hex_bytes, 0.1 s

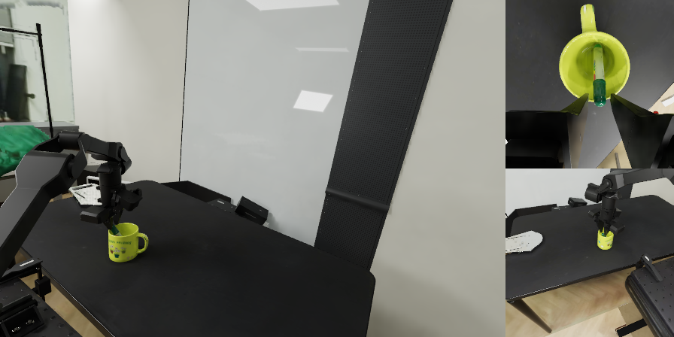R -390 438 707, -1 100 7, -13 7 -99, 27. Camera 553, 4 27 96, 99 -13 0

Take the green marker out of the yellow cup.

80180180E800800800AD1
